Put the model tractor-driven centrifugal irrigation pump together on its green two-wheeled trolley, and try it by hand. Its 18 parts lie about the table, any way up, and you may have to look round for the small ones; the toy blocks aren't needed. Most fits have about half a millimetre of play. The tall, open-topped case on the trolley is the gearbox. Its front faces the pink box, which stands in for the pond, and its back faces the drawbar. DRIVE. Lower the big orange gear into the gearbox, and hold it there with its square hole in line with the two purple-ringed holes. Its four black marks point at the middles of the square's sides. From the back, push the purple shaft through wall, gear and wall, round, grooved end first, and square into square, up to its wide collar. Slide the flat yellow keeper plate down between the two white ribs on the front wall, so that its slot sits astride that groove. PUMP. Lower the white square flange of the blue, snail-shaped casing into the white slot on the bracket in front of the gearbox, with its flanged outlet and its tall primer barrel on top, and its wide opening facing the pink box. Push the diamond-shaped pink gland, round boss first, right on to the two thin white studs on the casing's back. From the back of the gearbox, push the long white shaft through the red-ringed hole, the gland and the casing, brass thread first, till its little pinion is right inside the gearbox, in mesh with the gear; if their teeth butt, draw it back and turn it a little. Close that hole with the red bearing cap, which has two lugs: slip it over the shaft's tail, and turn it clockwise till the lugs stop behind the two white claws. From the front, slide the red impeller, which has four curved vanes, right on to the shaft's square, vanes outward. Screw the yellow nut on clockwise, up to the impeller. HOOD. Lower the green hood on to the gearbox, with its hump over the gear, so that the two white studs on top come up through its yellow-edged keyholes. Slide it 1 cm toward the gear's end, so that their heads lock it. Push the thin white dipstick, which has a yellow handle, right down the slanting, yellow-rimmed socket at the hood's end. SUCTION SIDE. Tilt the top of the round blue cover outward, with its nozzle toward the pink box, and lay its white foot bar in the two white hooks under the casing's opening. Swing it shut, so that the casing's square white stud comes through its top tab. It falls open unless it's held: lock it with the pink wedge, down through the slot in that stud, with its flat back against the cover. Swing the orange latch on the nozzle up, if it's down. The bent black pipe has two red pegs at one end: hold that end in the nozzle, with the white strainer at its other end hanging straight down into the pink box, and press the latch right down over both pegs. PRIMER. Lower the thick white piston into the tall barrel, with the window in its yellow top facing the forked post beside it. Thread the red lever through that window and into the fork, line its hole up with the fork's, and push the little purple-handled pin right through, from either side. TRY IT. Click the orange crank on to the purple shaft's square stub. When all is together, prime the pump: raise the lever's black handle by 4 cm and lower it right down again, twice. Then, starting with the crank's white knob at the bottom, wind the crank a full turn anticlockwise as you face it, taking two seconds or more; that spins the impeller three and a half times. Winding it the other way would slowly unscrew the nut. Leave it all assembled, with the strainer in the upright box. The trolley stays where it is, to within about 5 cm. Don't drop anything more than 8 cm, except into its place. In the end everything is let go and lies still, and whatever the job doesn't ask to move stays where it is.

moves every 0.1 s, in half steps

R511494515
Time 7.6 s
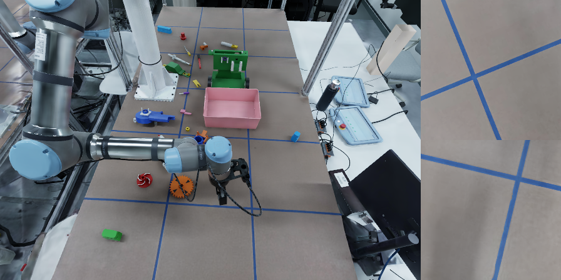C555 R508709329504600500518499402088 L537699724514599496458502409087

R544478558502500500500
R587452628506498499500
R629420717510496499500
R611428694510496499500
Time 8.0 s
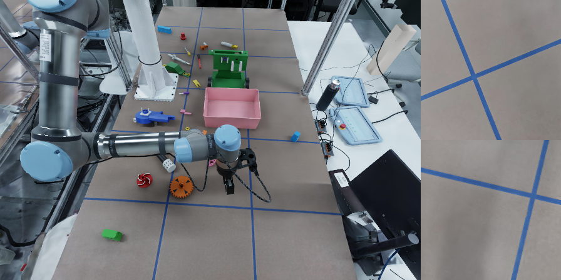C555 R515705338504600501518500402088 L537699724514599496458502409087

R624402765512496499500
R586424707510496499500
R590398785514496501500
R562420725512496501500
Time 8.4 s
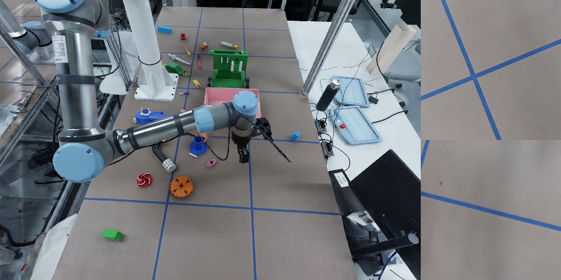C555 R530693370505600506520505402088 L537699724514599496458502409087

R556390808516496502500
R535412742512496501500
R515382818517496504500
R501406745514496503500
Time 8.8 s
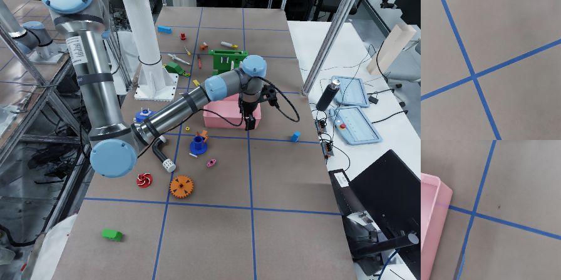C555 R535682403504599512521511403088 L537699724514599496458502409087

R472376810519496506500
R471404738515496505500
R435378788519496508500
R443406718515496507500
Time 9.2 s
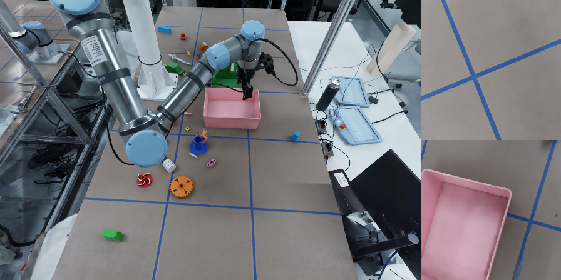C555 R532669435501598519522518404088 L537699724514599496458502409087

R408382752517496508500
R424410688513498507500
R396394709515496509500
R379388705517496510500
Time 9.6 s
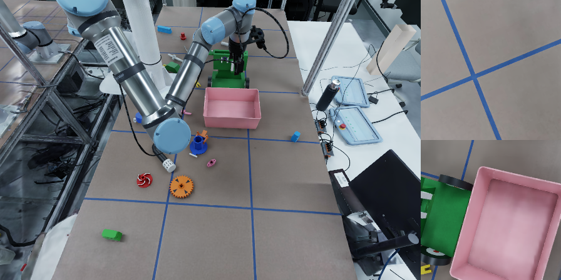C555 R522656461498597525523525406088 L537699724514599496458502409087

R399410660513496509500
R399414642513498509500
R420434604509498507500
R443454572507498505500
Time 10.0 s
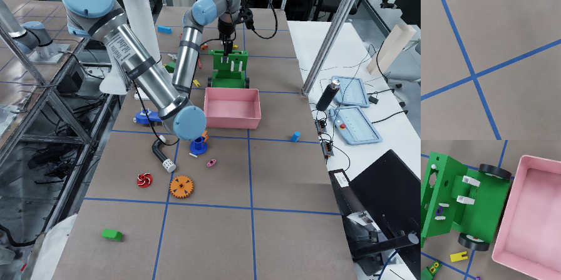C555 R510646479494595530523530408088 L537699724514599496458502409087

R462472544
R478484524
R489492511
R495496507
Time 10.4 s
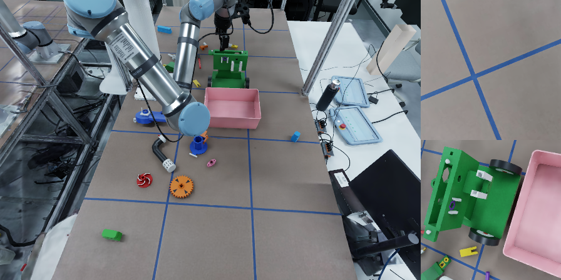C555 R507643483493595531523532408088 L537699724514599496458502409087

R496498504
hold
hold
hold
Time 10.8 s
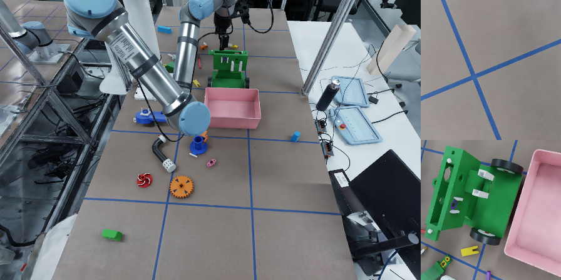C555 R507643484493595531523532408088 L537699724514599496458502409087

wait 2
L501504494502504502500
L506518477510516503500
L511540451523534506500
L516562416537558508500
L519584380550582513500
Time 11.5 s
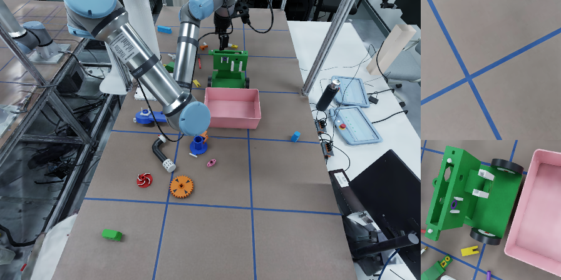C555 R507643484493595531523532408088 L538703721512599500450506413087

L513602342560604516500
L503614307568624520500
L488618276570638521500
L487590318554610517500
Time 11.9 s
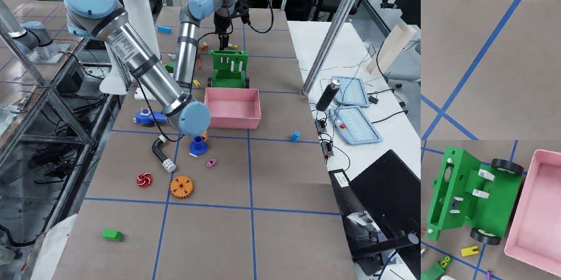C555 R507643484493595531524532408088 L539717699510597524414521454087

L471586300554616517500
L453582284554622517500
L434580257556634519500
L443560303544606514500
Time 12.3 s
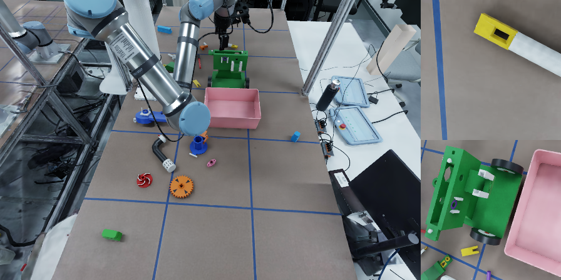C555 R507643484493595531524532408088 L534728674519590538402518506087

L428552298542606514500
L421542303537602512500
L413534305535598511500
L415526323529588509500
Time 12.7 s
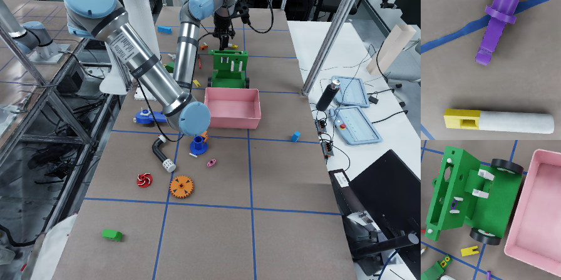C555 R507643484493595531523532408088 L526733650532585542413508549087

L430518360523568506500
L451510406515546505500
L471504445508528503500
L485500469504514502500
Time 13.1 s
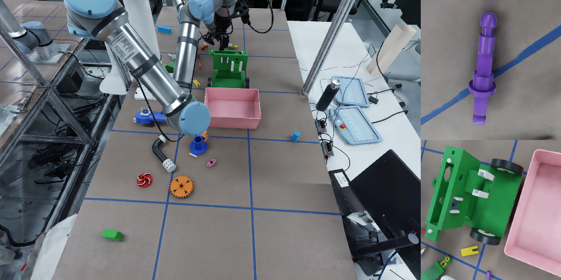C555 R507643484493595531523532408088 L519735638539583540426502567087

L492498485502506500500
L497498490
L499498494
L500498496
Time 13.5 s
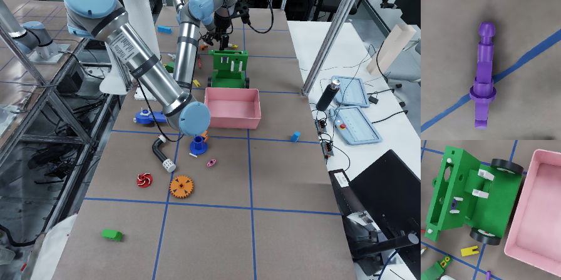C555 R507643484493595531523532408088 L518735636540582540428502569087

hold
hold
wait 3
L506524497495502509500
L517568488484508524500
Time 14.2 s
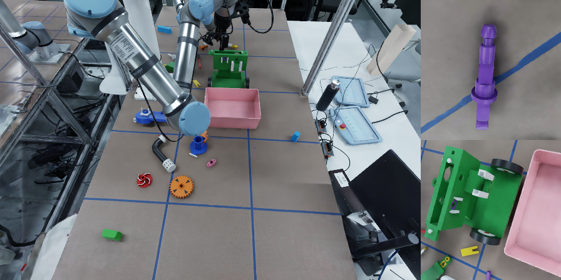C555 R507643484493595531523532408088 L518736635539583539428502569087

L530608481471514537500
L534612479470516539500
L529588483475514531500
L519556490482510520500
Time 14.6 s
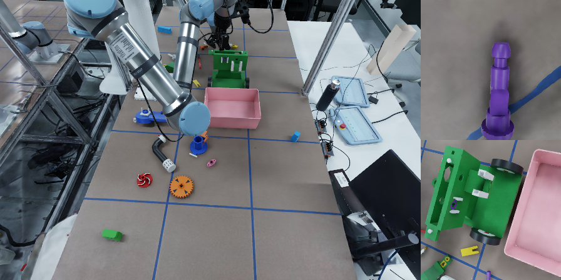C555 R507643484493595531523532408088 L521748633529592528432499573087

L512530495491506511500
L506514499494504505500
L504508502
L502504502
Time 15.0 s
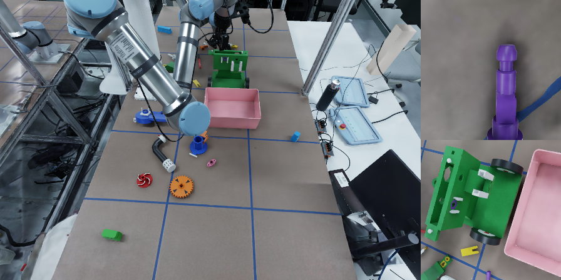C555 R507643484493595531523532408088 L522750632526593524433500574087

hold
L500500504
hold
hold
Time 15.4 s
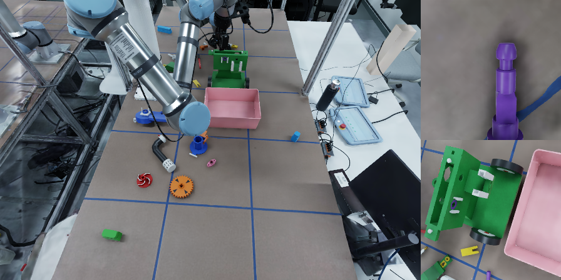C555 R507643484493595531523532408088 L522751633526594524433500575087

hold
hold
L500498500500500500460
L500498498500500500460
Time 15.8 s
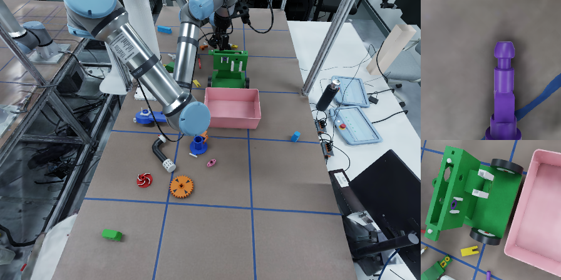C555 R507643484493595531523532408088 L522751633526593524433500575087

L500500498500500500460
hold
L500500498500500500460
L500500498500500500460
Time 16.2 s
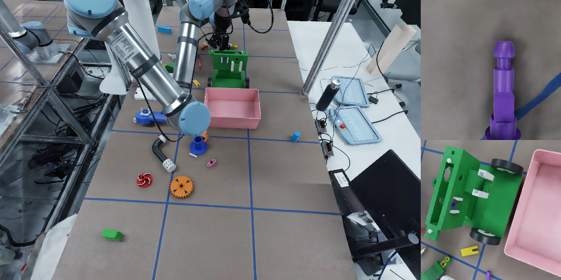C555 R507643484493595531523532408088 L522751633526593524433499575049

L500500498500500500460
L500500498500500500460
L500500498500500500460
L500500498500500500465
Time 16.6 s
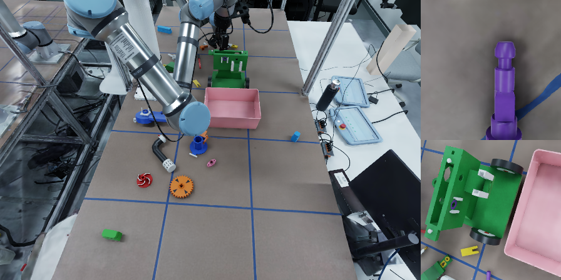C555 R507643484493595531523532408088 L522750633526593524433500574017

L500500498500500500479
L500502500500500500485
L500502500500500500485
L500500500500500500485
L500488500
L500476500
L500464502
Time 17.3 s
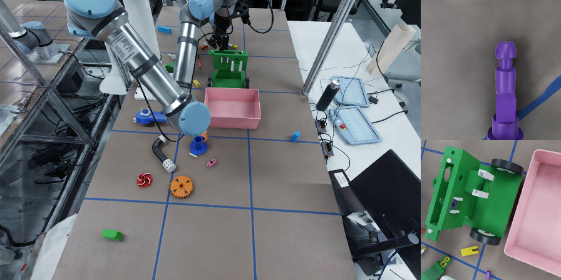C555 R507643484493595531523532408088 L522749632526593524433500575014

L500456502
L501452506
L500464504
L500474504
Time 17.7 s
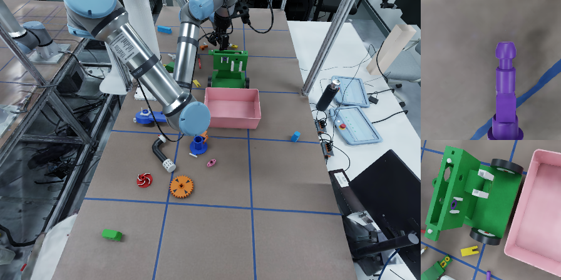C555 R507643484493595531523532408088 L522745632526593524433500575014

L500484504
L500492504
L500496504
L502498504
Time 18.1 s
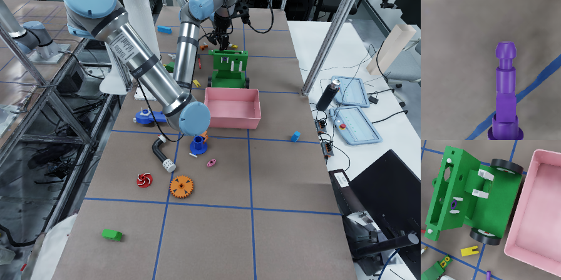C555 R507643484493595531523532408088 L522743632526593524433500575014

L502498504
hold
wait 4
R502504498
R507518489
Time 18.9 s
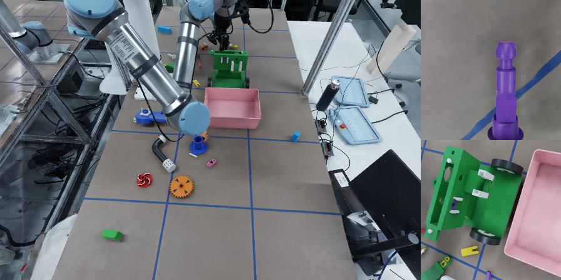C555 R507643484493595531523532408088 L523743633526593524433500574014

R516540478498498498500
R526570461
R535602442494496499500
R539632422492494497500
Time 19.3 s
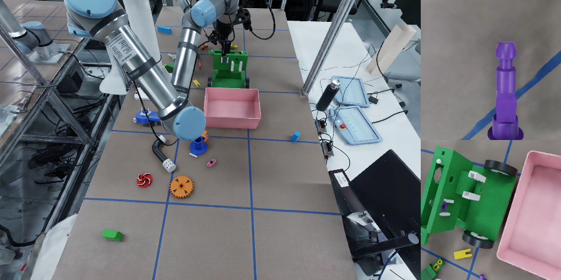C555 R510650480494595530525531408088 L523743633526593524433500574014

R541660400490494497500
R536686376488492497500
R528708353488490497500
R517666380490492497500
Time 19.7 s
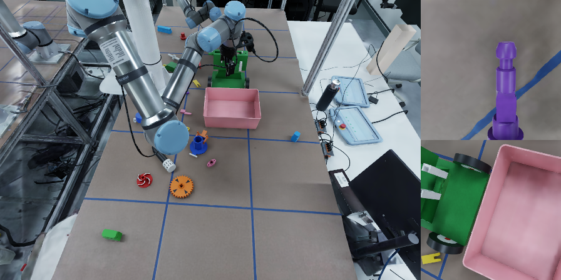C555 R515670466494596526528526408088 L523743633526593524433500574014

R505678361490492497500
R490688338488490497500
R489652366492492497500
R472670336490490497500
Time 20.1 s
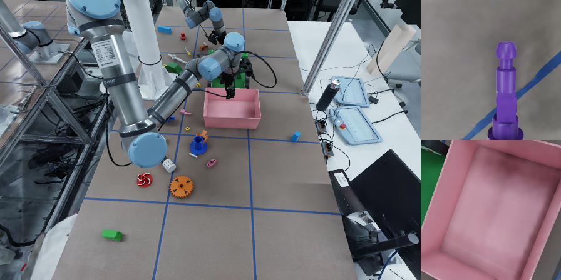C555 R515691449495598521532522408088 L523743633526593524433500574014

R453680308488490497500
R457646341490492497500
R436656311488490497500
R411658286488490497500
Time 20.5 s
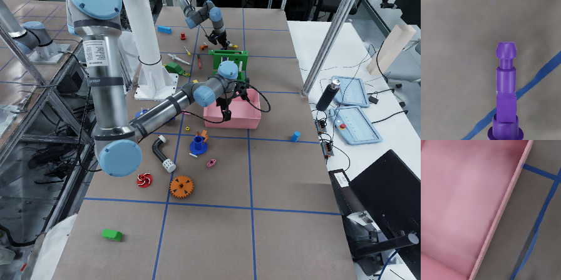C555 R511708431496598517535518408088 L523743633526593524433500574014

R423626325490492497500
R400628297488490497500
R378622275488490497500
R396594317490490499500
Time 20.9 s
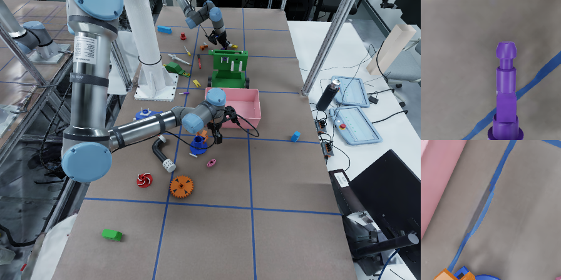C555 R499726404497599512539512409088 L523743633526593524433500574014

R374590295490490499500
R355578285488490497500
R381558327490492499500
R363548312490490497500
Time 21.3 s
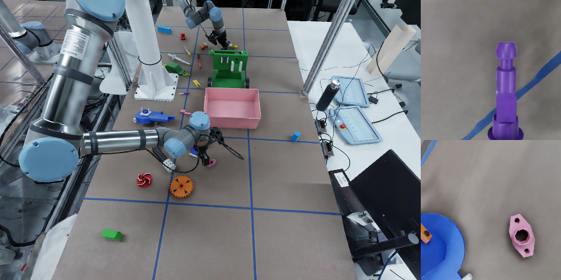C555 R486735383497600508543508410088 L523743633526593524433500574014

R351534309490490499500
R338522301490490497500
R368512342492492499500
R369502350492492499500
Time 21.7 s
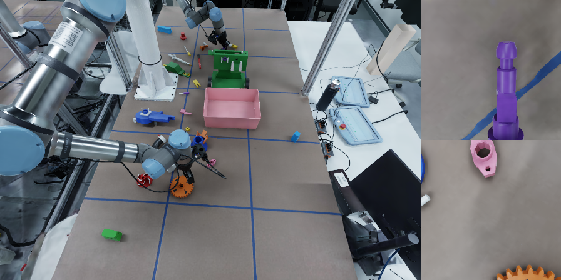C555 R467739359498600504547504412088 L523743633526593524433500574014

R376492363492492499500
R383488373492492499500
R395484388492494499500
R420486415494496501500
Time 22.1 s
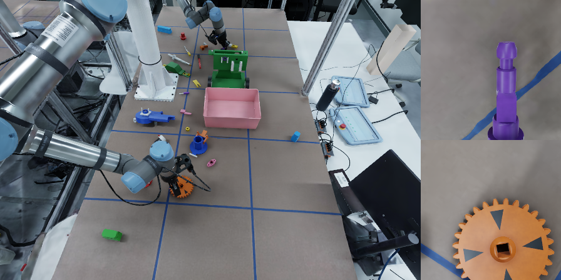C555 R454738344499600500549501413088 L523743633526593524433500574014

R446490443
R467494467
R480496482
R489498489
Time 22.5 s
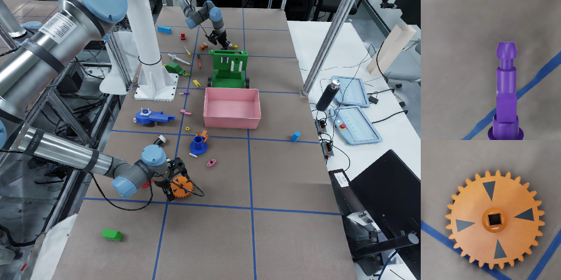C555 R449737339499600499550500413088 L523743633526593524433500574014

R493500493
R495500494
R496500496
hold
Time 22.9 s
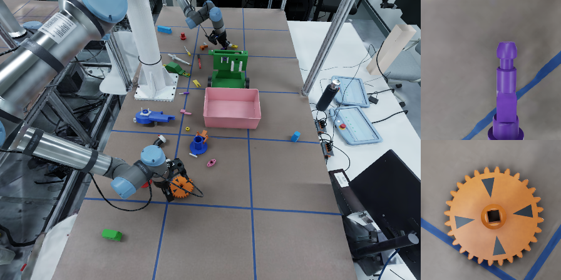C555 R449737339499600499550500413088 L523743633526593524433500574014

hold
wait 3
R508532503500490498500
R521592512502472498500
R526622520502464496500
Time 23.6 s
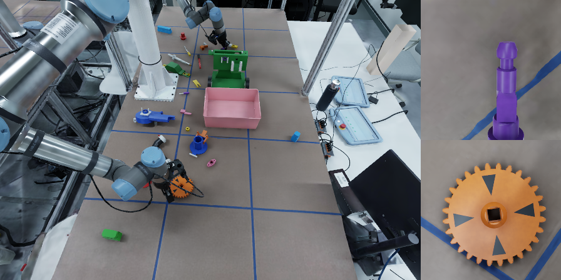C555 R449741338499600499553500415088 L523743633526593524433500574014

R524608520502468498500
R518578518502478498500
R511544513502486498500
R507522509502494498500
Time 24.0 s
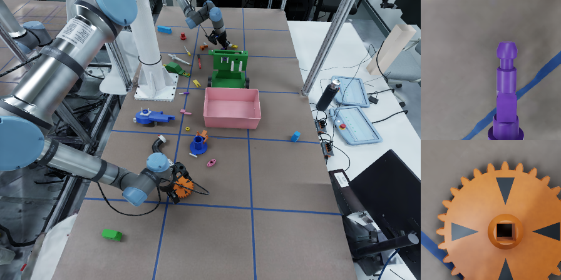C555 R451751340500600499562500422088 L523743633526593524433500574014

R505510506
R505506506
R504502504
R502502502
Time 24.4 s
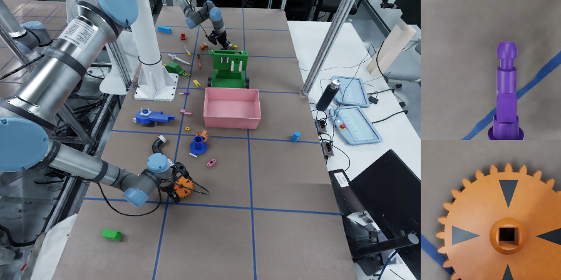C555 R451752341500600500563500422088 L523743633526593524433500574014

R502500502
hold
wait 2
R500498498500500502460
R500498500500500502460
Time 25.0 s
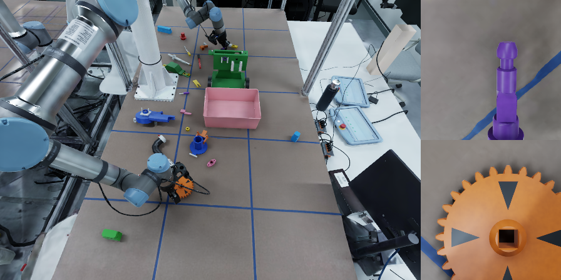C555 R452753341500600500563500422088 L523743633526593524433500574014

R500498500500500500460
hold
R500500500500500500460
R500500500500500500460
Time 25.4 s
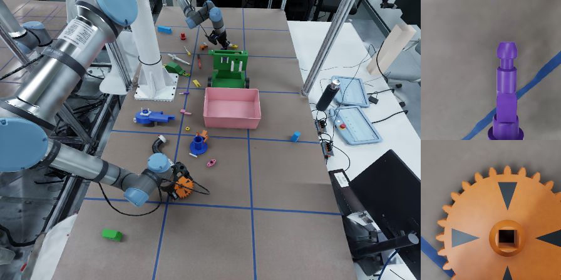C555 R452752341500600500563500422053 L523743633526593524433500574014

R498500498500500500460
R498500498500500500460
R498488498500500500460
R498476498
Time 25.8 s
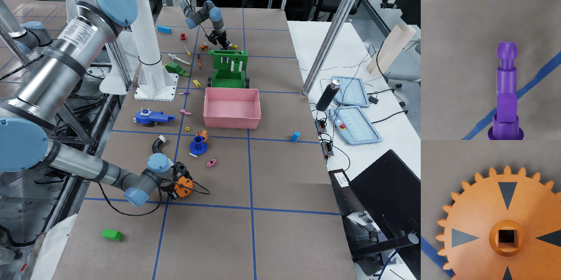C555 R452752341500600500563500422053 L523743633526593524433500574014

R498464498
R498458498
R498454498
R500464498
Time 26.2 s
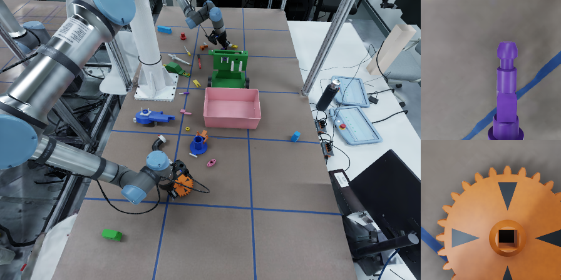C555 R452747341500600500563500422053 L523743633526593524433500574014

R500474498
R500484498
R498492498
R498496498
